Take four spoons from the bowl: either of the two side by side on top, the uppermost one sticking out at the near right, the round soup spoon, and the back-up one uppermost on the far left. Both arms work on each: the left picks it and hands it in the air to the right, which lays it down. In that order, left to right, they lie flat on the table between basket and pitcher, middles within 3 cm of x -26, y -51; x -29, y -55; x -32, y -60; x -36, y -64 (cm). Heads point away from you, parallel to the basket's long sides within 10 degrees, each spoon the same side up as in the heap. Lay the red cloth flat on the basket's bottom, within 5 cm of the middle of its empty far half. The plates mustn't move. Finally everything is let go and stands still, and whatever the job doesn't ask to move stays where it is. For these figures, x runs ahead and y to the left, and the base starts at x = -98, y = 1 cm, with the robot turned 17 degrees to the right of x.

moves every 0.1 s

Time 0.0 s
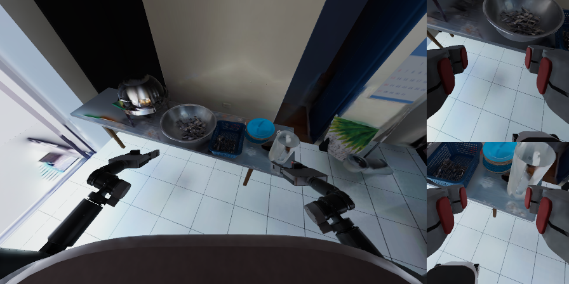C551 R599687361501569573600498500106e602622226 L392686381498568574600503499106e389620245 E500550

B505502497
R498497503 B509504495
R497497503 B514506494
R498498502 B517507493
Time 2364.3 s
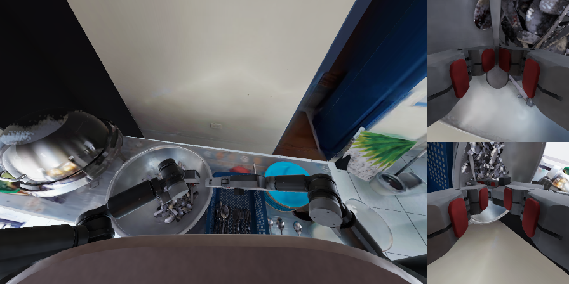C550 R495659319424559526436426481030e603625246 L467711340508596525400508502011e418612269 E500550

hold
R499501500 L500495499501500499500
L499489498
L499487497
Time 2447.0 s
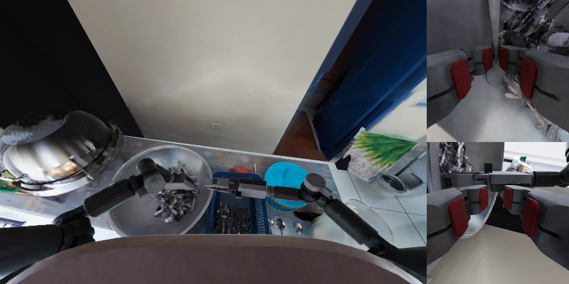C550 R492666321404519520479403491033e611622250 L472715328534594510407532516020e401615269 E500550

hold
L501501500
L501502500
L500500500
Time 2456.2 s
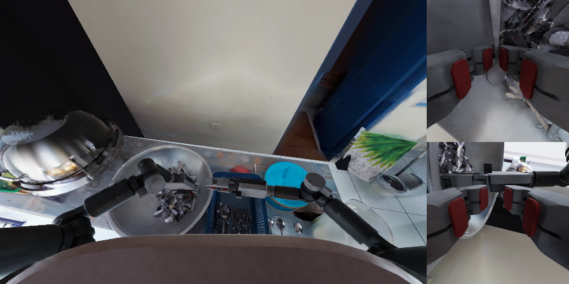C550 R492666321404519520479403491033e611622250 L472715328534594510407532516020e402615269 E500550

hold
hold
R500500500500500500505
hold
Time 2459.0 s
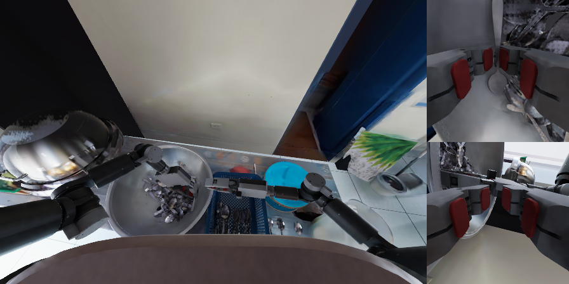C550 R492666321404519520479403491026e611622250 L471713324544589488412545514020e404601285 E500550

R500500500500500500506
hold
hold
R500500500500500500506
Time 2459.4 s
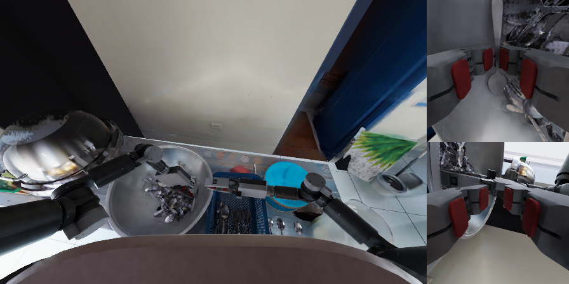C550 R492666321404519520479403491032e611622250 L471713324544589488412545514020e404601285 E500550

hold
hold
R500500500500501500506
L501500500499501500500
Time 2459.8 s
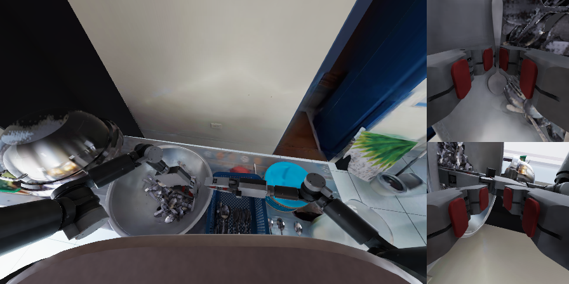C550 R492665322404519520479403491032e611622250 L471713324544589488412545514020e404601285 E500550

L500501500e503493506
R500501500500500500505
L499502499
hold
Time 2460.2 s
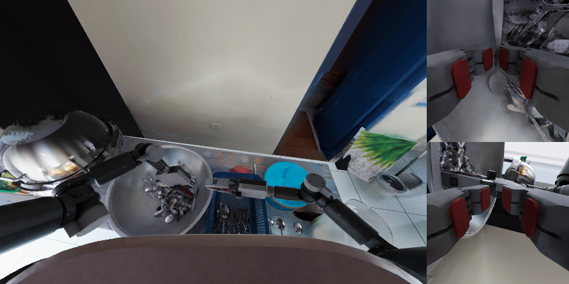C550 R492666321404519520479403491028e611622250 L472713324544589487412545515020e405599286 E500550

hold
L500502500
hold
hold
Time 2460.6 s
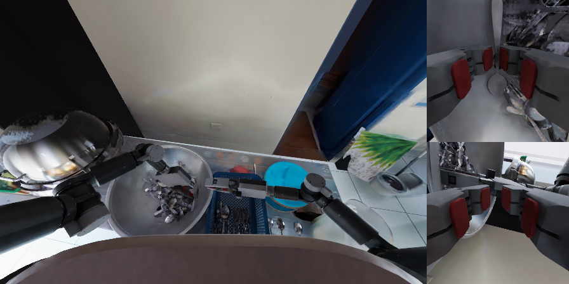C550 R492666321404519520479403491029e611622250 L472714324544589487412545514020e405599286 E500550

R500500500500500500506 L500501500e496497503
Le496497503
L498502501
R500500500500500500506 L500502500
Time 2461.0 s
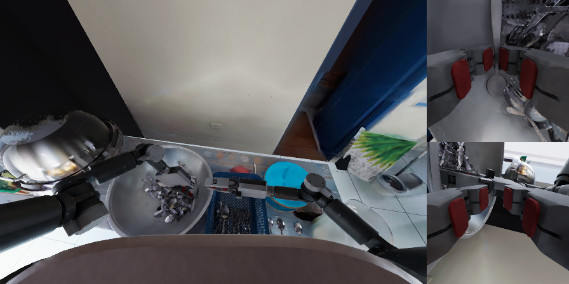C550 R492666321404519520479403491032e611622250 L472714324544589486412545515020e405598287 E500550

hold
hold
L500502500
L500502500
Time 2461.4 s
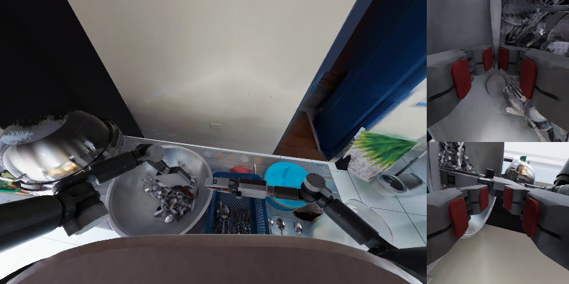C550 R492666322404519520479403491029e611622250 L472715324544589487412545514020e405597287 E500550

hold
L500501500
R500500500500500500505 L500502500
L500500500
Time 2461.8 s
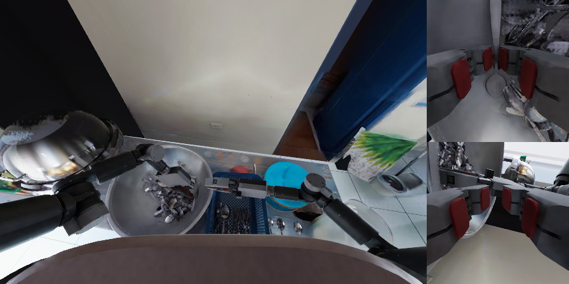C550 R492666322404519520479403491028e611622250 L472715324544589487412545514020e405597287 E500550

L500500500
R500501500500500500507
hold
hold
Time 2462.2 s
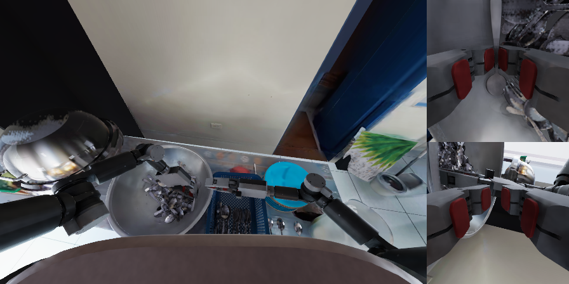C550 R492666322404519520479403491024e611622250 L472714324544589487412545514018e405597287 E500550

R500500500500500500506 L500500500500500500506
hold
hold
hold
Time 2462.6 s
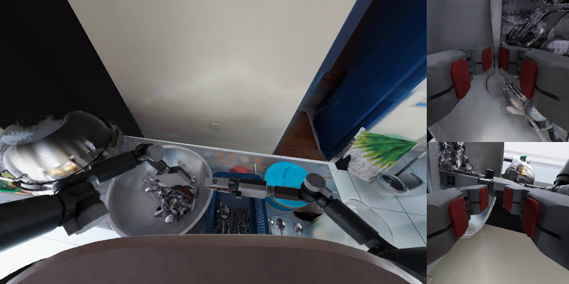C550 R492666322404519520479403491032e611622250 L472714324544589487412545515022e405597287 E500550

hold
hold
hold
R500500500500500500505
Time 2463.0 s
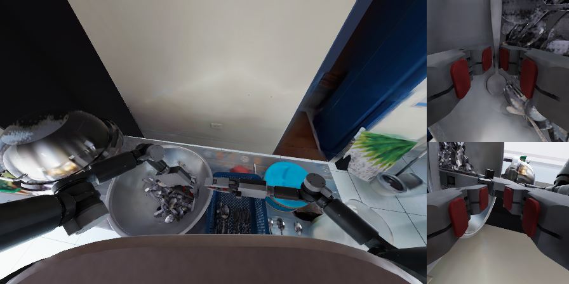C550 R492666322404519520479403491031e611622250 L472714324544589487412545515022e405597287 E500550

hold
hold
R500500500500500500507
hold
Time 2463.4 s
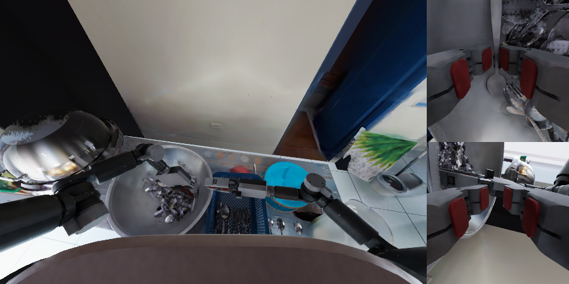C550 R492666322404519520479403491031e611622250 L472714324544589487412545515022e405597287 E500550

hold
R500500500500500500505
hold
hold
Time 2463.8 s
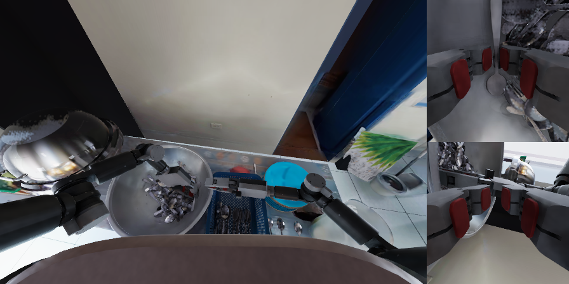C550 R492666322404519520479403491028e611622250 L472714324544589487412545515022e405597287 E500550

hold
hold
hold
hold
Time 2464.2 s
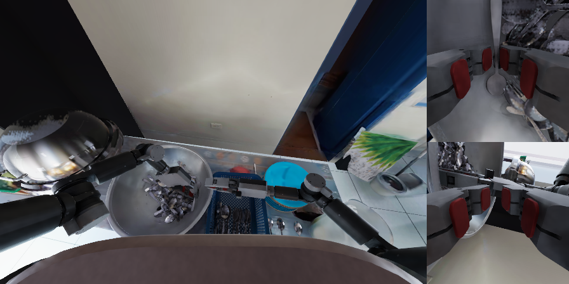C550 R492666322404519520479403491029e611622250 L472714324544589487412545515022e405597287 E500550

R500501500500500500505
hold
hold
R500500500500500500506
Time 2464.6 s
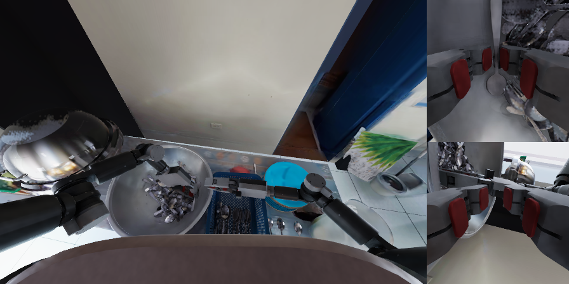C550 R492666322404519520479403491032e611622250 L472714324544589487412545515022e405597287 E500550

hold
hold
R500500500500500500505
hold
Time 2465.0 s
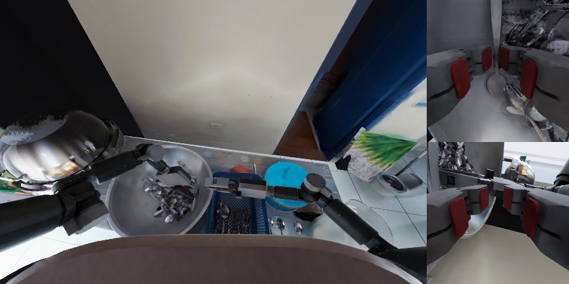C550 R492666322404519520479403491028e611622250 L472714324544589487412546515022e405597287 E500550

hold
R500501500500500500506
hold
hold
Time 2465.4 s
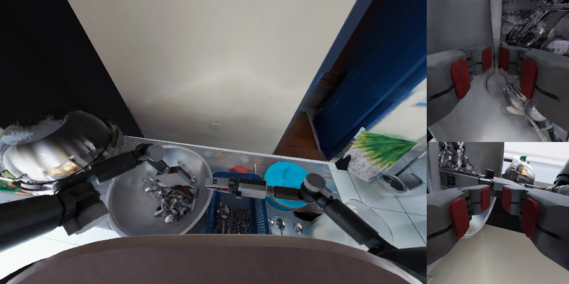C550 R492666321404519520479403491027e611622250 L472714324544589487412546515022e405597287 E500550

hold
R500500500500500500505
hold
hold
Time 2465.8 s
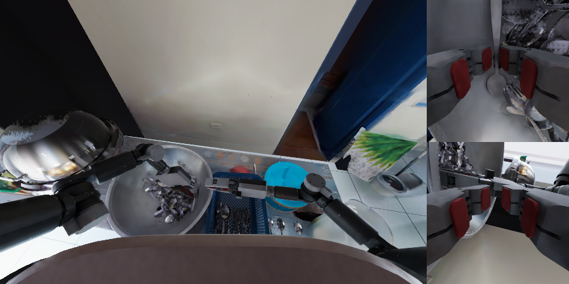C550 R492666321404519520479403491029e611622250 L472714324544589487412546515022e405597287 E500550

R500500499500500500506
hold
hold
R501501500500500500505
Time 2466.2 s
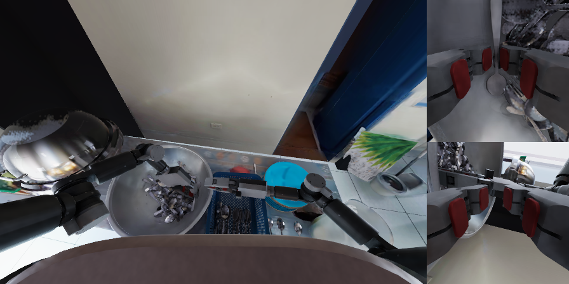C550 R492665321404519520479403491032e611622250 L472714324544589487412546515022e405597287 E500550

hold
hold
hold
R500500500500500500505
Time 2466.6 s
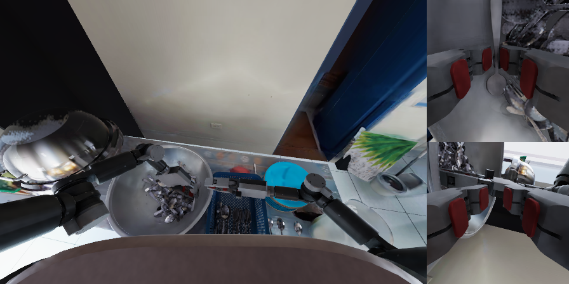C550 R492666321404519520479403491030e611622250 L472714324544589487412546515022e405597287 E500550

hold
hold
R500500500500500500506 L501500500500500500505
L501500500501500500505
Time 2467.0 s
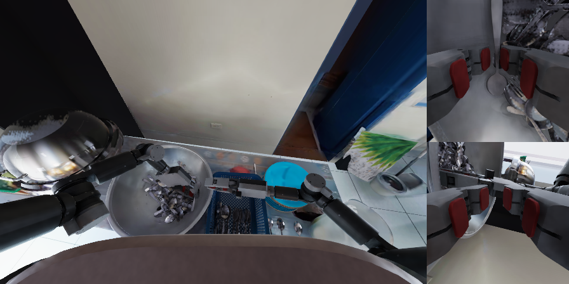C550 R492666321404519520479403491028e611622250 L472714324544589487412546514025e405597287 E500550

hold
R500500500500500500507
hold
hold
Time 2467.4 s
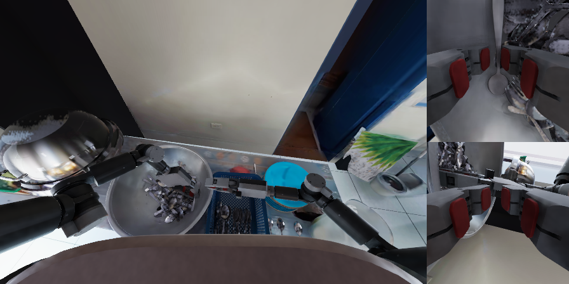C550 R492666321404519520479403491025e611622250 L472714324544589488412546515026e404598287 E500550

R500501500500500500505 L500500499
L500500498
L499501498
L499501498
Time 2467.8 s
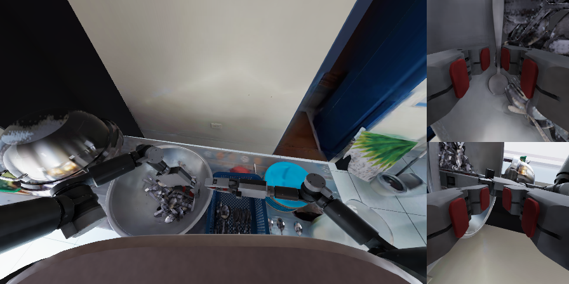C550 R492666321404519520479403491030e611622250 L472714324544589488412546515026e403599286 E500550

L499500498
L499500497
L500500498
R500500500500500500506 L499501498e497499502
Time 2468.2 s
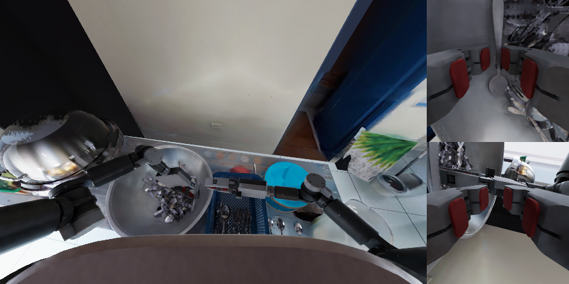C550 R492666321404519520479403491031e611622250 L472714323544589488412546515026e402600285 E500550

L500501498
L499501498
R500500500500500500506 L499501498
L499501497
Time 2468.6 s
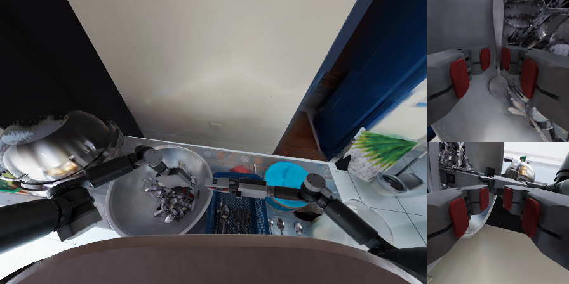C550 R492666321404519520479403491028e611622250 L472714323544589488412546515026e400600285 E500550

L499500498
R500500500500500500505 L500500498
L500501497
L500501498
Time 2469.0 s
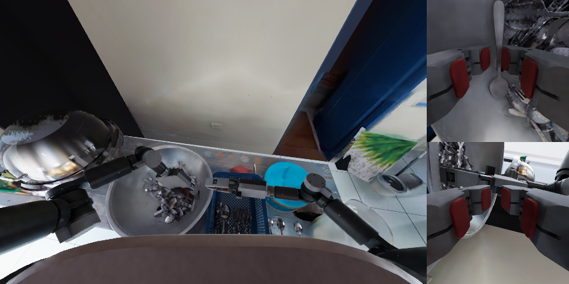C550 R492666321404519520479403491028e611622250 L472714322544589488412546515026e399601284 E500550

R500500500500500500505 L499501498
L499501497
L499501498
R500500501500500500505
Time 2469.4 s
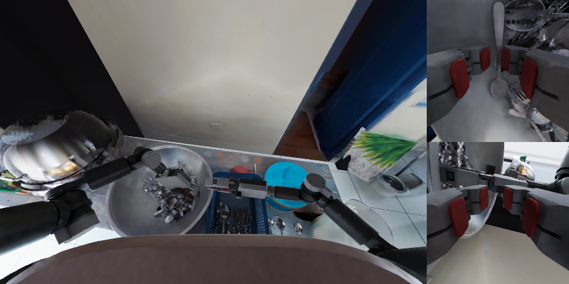C550 R492666321404519520479403491032e611622250 L472714321545589488412546515026e399602284 E500550

hold
hold
R500501500500500500505 L500500500
hold
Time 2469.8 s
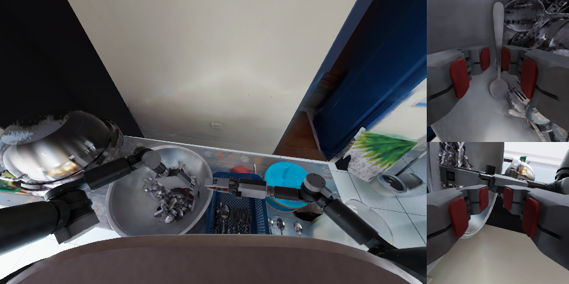C550 R492666321404519520479403491029e611622250 L472714321544589488412546515026e399602284 E500550

hold
hold
hold
hold
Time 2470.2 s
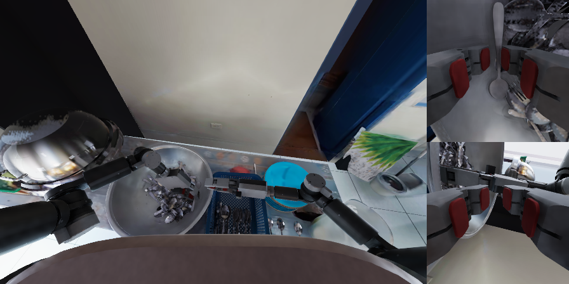C550 R492666321404519520479403491030e611622250 L472714321544589488412546515026e399602284 E500550

hold
R500500500500500500506
hold
hold
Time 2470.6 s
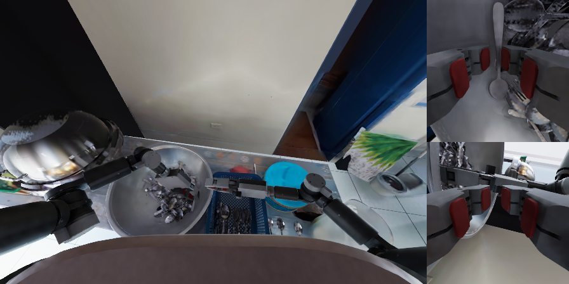C550 R492666321404519520479403491028e611622250 L472714321544589488412546515026e399602284 E500550

R500500500500500500506
hold
hold
hold
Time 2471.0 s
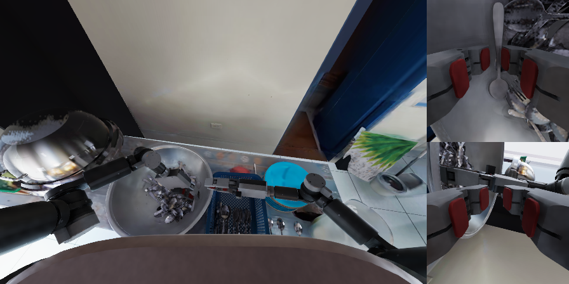C550 R492666321404519520479403491032e611622250 L472714321544589488412546515026e399602284 E500550

hold
hold
hold
hold
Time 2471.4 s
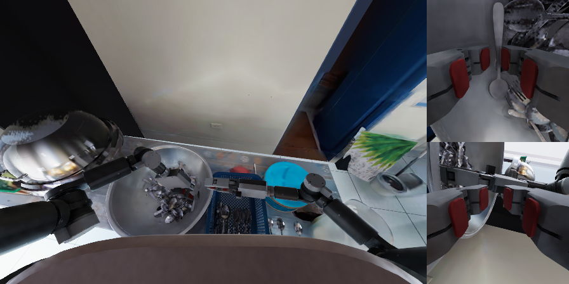C550 R492666321404519520479403491033e611622250 L472714321544589488412546515026e399602284 E500550

hold
hold
R500500500500500500505
hold
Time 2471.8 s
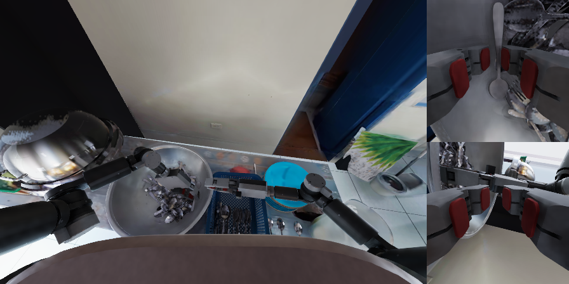C550 R492666321404519520479403491028e611622250 L472714321544589488412546515026e399602284 E500550

hold
R500500500500500500505
hold
hold
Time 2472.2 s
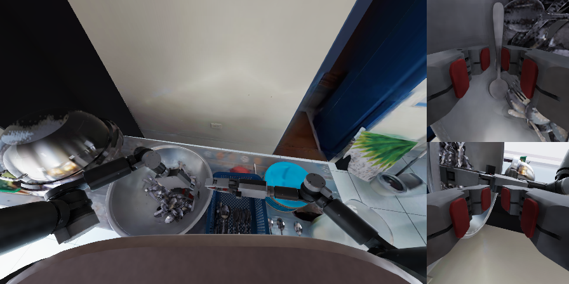C550 R492666321404519520479403491024e611622250 L472714321544589488412546515026e399602284 E500550

R500500500500500500507
hold
hold
R501501500500500500506
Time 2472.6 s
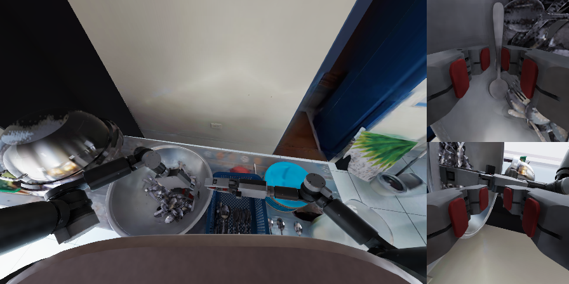C550 R492666321404519520479403491032e611622250 L472714321544589488412546515026e399602284 E500550

hold
hold
hold
hold
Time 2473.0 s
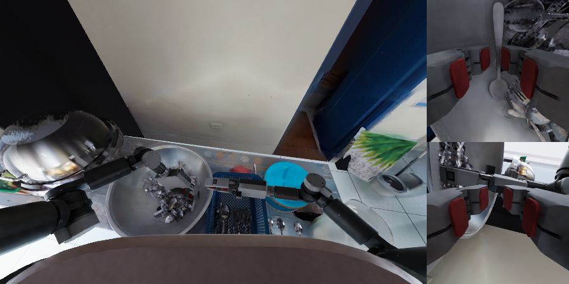C550 R492666321404519520479403491029e611622250 L472714321544589488412546515026e399602284 E500550

hold
hold
hold
hold
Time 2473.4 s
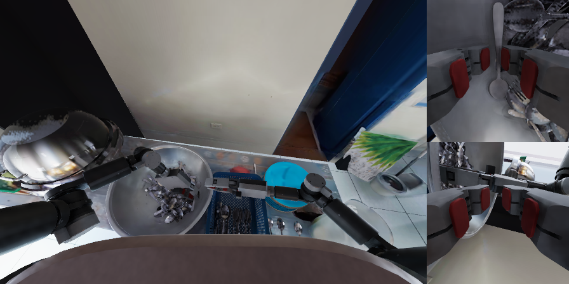C550 R492666321404519520479403491027e611622250 L472714321544589488412546515026e399602284 E500550

hold
R500500500500500500505
hold
hold
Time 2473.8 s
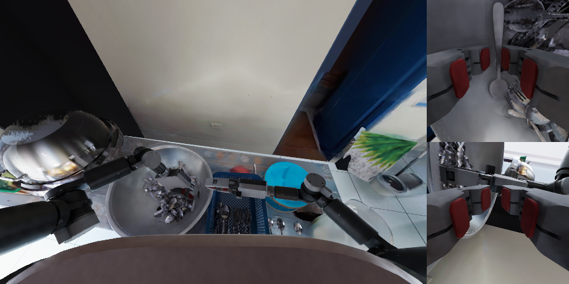C550 R492666321404519520479403491028e611622250 L472714321544589488412546515026e399602284 E500550

R500500500500500500507
hold
hold
R500500500500500500506
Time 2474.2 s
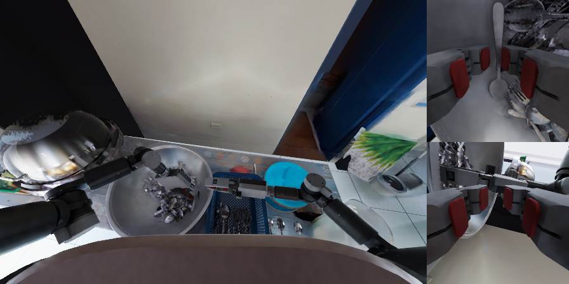C550 R492666321404519520479403491033e611622250 L472714321544589488412546515026e399602284 E500550

hold
hold
hold
hold
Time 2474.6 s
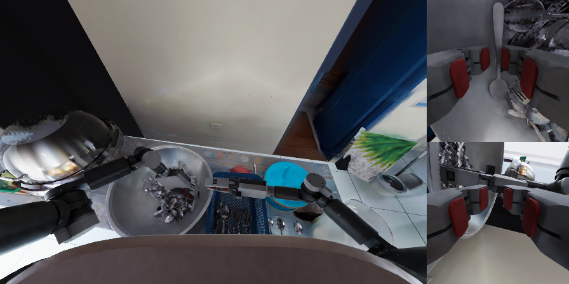C550 R492666321404519520479403491029e611622250 L472714321544589488412546515026e399602284 E500550

hold
hold
hold
hold
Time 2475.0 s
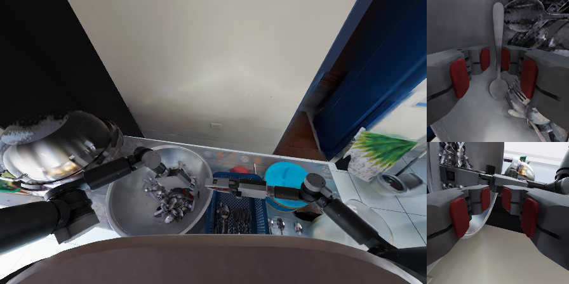C550 R492666321404519520479403491028e611622250 L472714321544589488412546515026e399602284 E500550

hold
hold
hold
hold
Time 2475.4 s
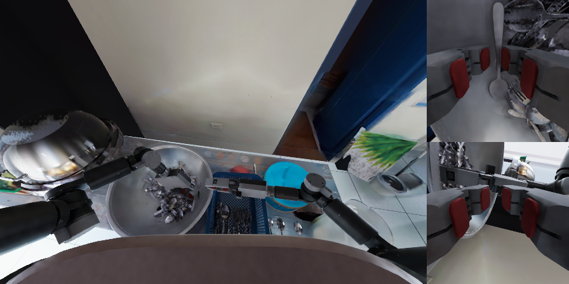C550 R492666321404519520479403491030e611622250 L472714321544589488412546515026e399602284 E500550

R500501500500500500506
hold
hold
R500500500500500500506
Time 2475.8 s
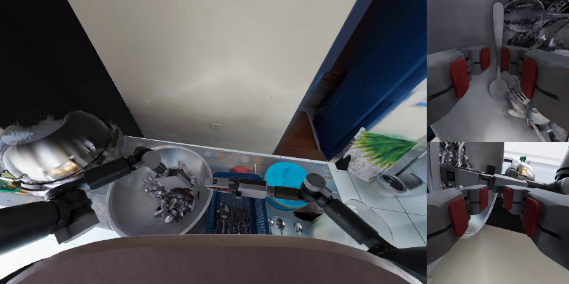C550 R492666321404519520479403491032e611622250 L472714321544589488412546515026e399602284 E500550

hold
hold
R500501500500500500505
hold
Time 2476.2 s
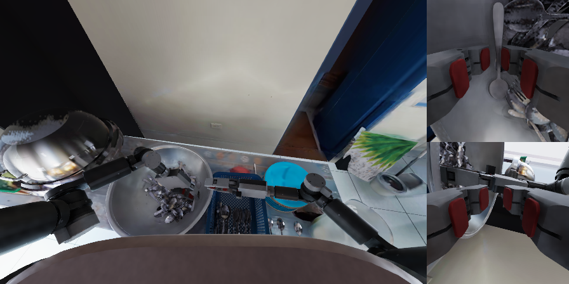C550 R492666321404519520479403491032e611622250 L472714321544589488412546515026e399602284 E500550

L501497503503499503500
L501493505507497506500
R500500500500500500505 L501492504508498507500
L503491504507499506500e506516485
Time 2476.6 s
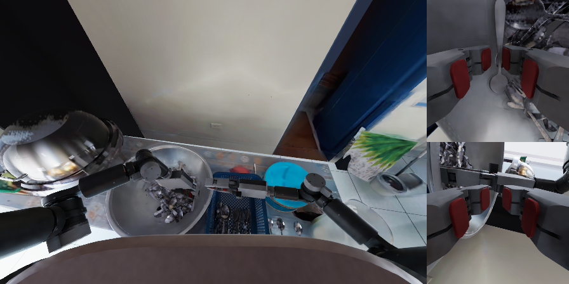C550 R492666321404519520479403491027e611622250 L472712323536593497408536515023e396605281 E500550

L501496502504499504500e508513488
R500500500500500500506 L504499499501499500506
hold
hold
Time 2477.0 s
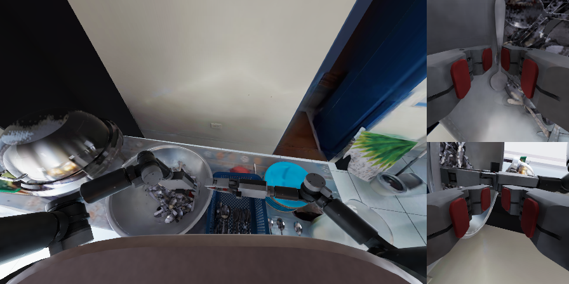C550 R492666321404519520479403491029e611622250 L472711323534594500407534515022e397608278 E500550

R500500500500500500506
L500500500500500500506
hold
R500500500500500500506
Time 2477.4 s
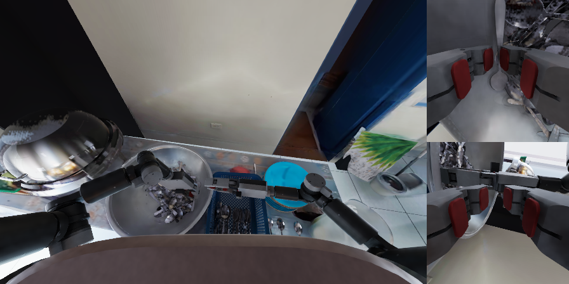C550 R492666321404519520479403491032e611622250 L472711323534594500407534515024e397608278 E500550

L500500500500500500505
hold
R500500500500500500505
hold
